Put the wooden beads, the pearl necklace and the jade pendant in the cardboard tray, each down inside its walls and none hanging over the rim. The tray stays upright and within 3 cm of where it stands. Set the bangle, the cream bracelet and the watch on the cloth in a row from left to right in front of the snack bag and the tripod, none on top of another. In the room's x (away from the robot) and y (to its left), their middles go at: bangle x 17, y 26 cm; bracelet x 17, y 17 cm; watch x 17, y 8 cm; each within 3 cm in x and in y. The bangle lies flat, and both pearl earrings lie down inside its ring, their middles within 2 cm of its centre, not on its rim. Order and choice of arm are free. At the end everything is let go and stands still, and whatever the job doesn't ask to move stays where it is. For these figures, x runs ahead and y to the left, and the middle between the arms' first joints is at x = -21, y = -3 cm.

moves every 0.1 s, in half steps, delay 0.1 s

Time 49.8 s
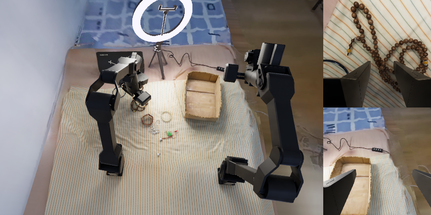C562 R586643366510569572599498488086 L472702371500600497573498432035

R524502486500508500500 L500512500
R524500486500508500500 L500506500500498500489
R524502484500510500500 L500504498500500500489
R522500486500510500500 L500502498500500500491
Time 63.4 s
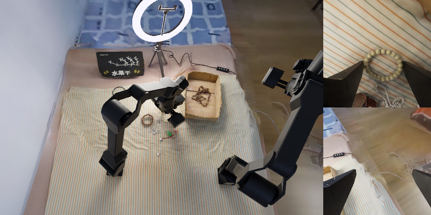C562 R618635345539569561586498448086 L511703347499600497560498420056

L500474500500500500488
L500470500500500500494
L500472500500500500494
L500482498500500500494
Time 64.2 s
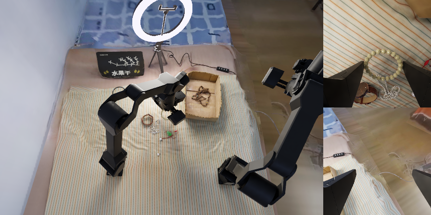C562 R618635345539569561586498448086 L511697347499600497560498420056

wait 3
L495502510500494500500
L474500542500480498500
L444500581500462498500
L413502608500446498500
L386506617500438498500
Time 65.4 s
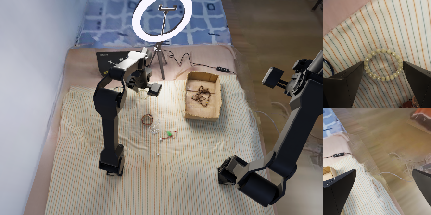C562 R618635345539569561586498448086 L480699378502600497595498468056

L470502515500488500500
L496500504
hold
hold
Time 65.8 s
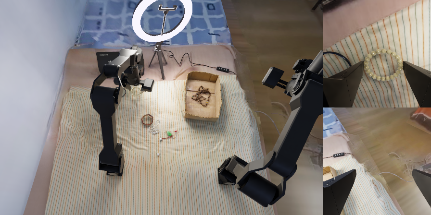C562 R618635345539569561586498448086 L474699381502600497597498477056

hold
L500506500
L500512500
L500514502
L500514500
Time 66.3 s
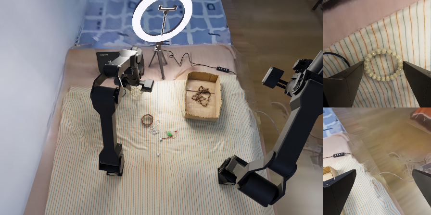C562 R618635345539569561586498448086 L474701382502600497597498477056

L500514500
L500510500
L500506500500500500514
L500504500500500500510
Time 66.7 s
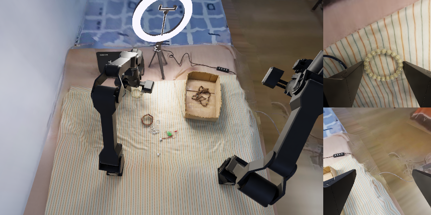C562 R618635345539569561586498448086 L474703382502600497597498477058

L500498500500500500505
L502496500500500500495
L500484500
L500474500
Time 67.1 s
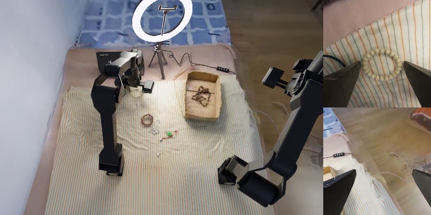C562 R618635345539569561586498448086 L474703382502600497597498477066

L500468500502500500494
L500468500500500500494
L500480500500502500488
L500494500500502500488
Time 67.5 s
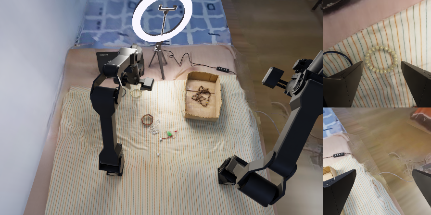C562 R618635345539569561586498448086 L474697382502600497597498477056

L500500500502500500488
L500500500500500500488
L500500500500500500488
L500498500500500500491
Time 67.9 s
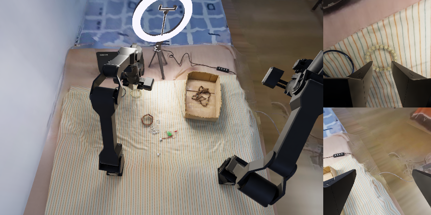C562 R618635345539569561586498448086 L474697381502600497597498477030

L500500500500500500488
L500500500500500500495
hold
hold
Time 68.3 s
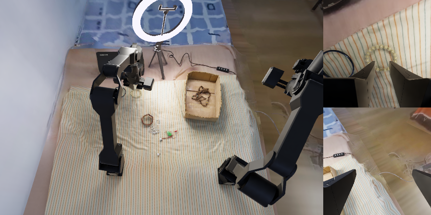C562 R618635345539569561586498448086 L474697382502600497597498477018

hold
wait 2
L513496493500506500500
L541494470500524500500
L575486435500548500500
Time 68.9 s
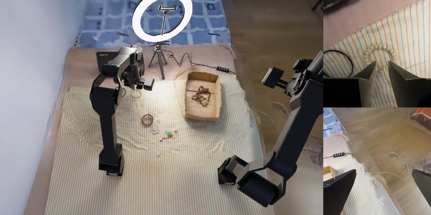C562 R618635345539569561586498448086 L475696380502600497596498474018

L599484400500568502500
L606484372500582502500
L598490349500592502500
L581496337502598502500
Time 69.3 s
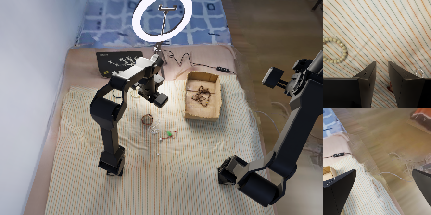C562 R618635345539569561586498448086 L495692355499600497567498426018

L557502337502596502500
L531506350500590502500
L511512374500578502500
L500512405500560500500
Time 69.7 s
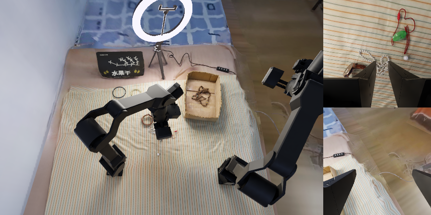C562 R618635345539569561586498448086 L501693328498600498516498401018

L496510443500536500500
L498504478500514500500
L498500496
hold
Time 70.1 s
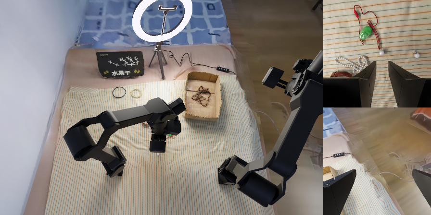C562 R618635345539569561586498448086 L500694318497600498494498400018

hold
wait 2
L502510498
L506518497
L508522497
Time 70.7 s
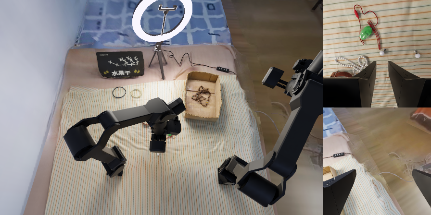C562 R618635345539569561586498448086 L500695318498600498494498400018

L508522501
L506522499
L506522497
L504522498
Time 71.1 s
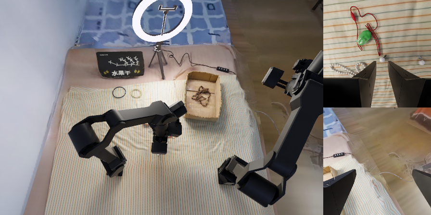C562 R618635345539569561586498448086 L502699317498600498494498400018

L502522500
L500516502
L500512500
L500508498500500500494
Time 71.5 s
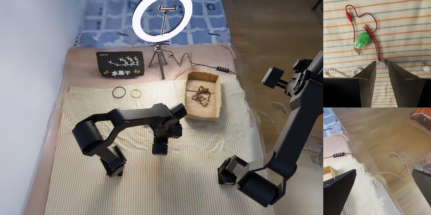C562 R618635345539569561586498448086 L502702317498600498494498400018

L500504498500500500494
L500500500500500500492
hold
L500500498500500500489
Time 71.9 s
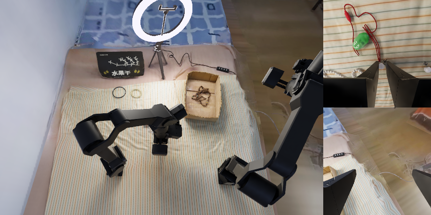C562 R618635345539569561586498448086 L502703317498600498494498400010

L500502500500500500491
L500502500500500500492
L500500500500500500493
L498498498500500502493
L498496500
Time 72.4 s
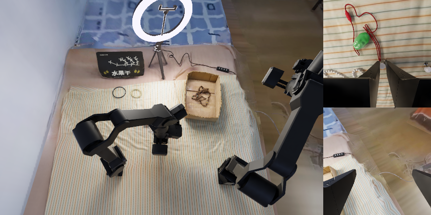C562 R618635345539569561586498448086 L502703317497600499494499400007

L500484500
L500476500
L500470502
L500470500
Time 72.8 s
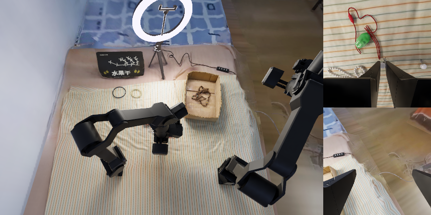C562 R618635345539569561586498448086 L502699317497600498494498400006

L500468500
L500470498
L500482500
L500494500
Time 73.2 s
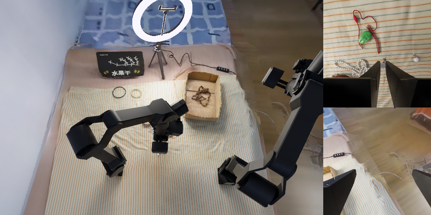C562 R618635345539569561586498448086 L502694317497600498494498400006

hold
hold
L501498506500496498494
L499496526500482498494
L496492554500466498494
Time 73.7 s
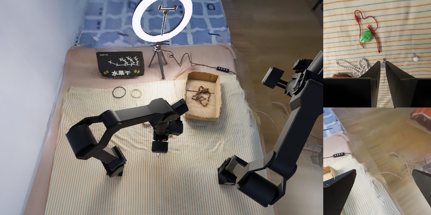C562 R618635345539569561586498448086 L502694318497600498496498400006

L490492579498450500494
L477492602498436500494
L462492619500424498494
L443494629500416498494
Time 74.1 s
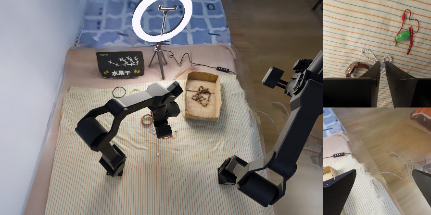C562 R618635345539569561586498448086 L500692335498600497533498406006

L422498635500412498494
L400502635500410498494
L381504625500410498494
L368508607500414498494
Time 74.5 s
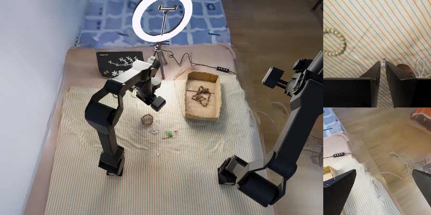C562 R618635345539569561586498448086 L485693362501600497582498442006

L364510589500420498494
L370512571500428498494
L386512551500440498494
L410508533500456498494
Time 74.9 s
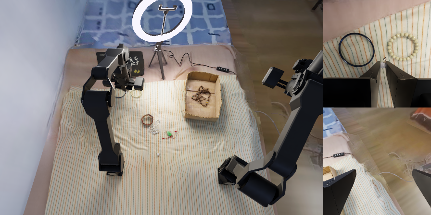C562 R618635345539569561586498448086 L460695380502600498600498493006

L446506517500476500494
L479504506500490500494
hold
hold
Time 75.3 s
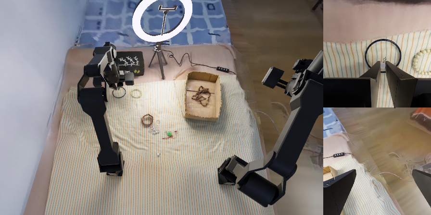C562 R618635345539569561586498448086 L451696383503600498600497509006

hold
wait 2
L500508504
L499514508
L499518510
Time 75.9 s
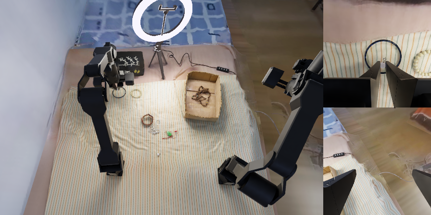C562 R618635345539569561586498448086 L451697383503600498600497509006

L501518512
L499512508
L500512504
L500514500
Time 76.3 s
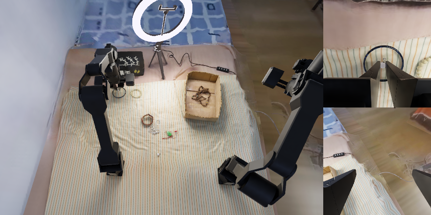C562 R618635345539569561586498448086 L451701385503600498600497509006

L502514498
L500510500
L500508500
L500506500500500500514
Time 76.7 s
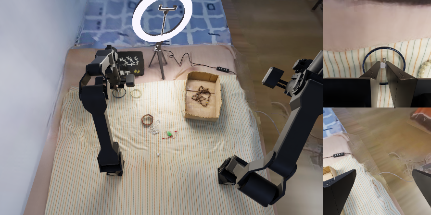C562 R618635345539569561586498448086 L451702385503600498600497509006

L500506500498500500509
L500502500498500500508
L500496500500500500494
L500484498
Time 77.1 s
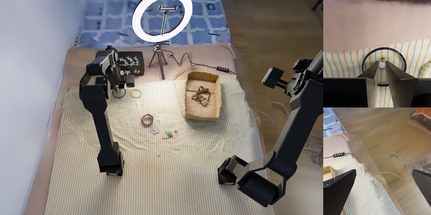C562 R618635345539569561586498448086 L451703385503600497600497509013

L500476498
L502470500500500500540
L500468502500500500540
L500480500500500500540
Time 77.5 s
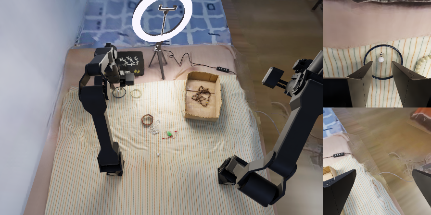C562 R618635345539569561586498448086 L451699385503600497600497509039

L500494500500500500529
L502500500500500500515
L500498500
hold
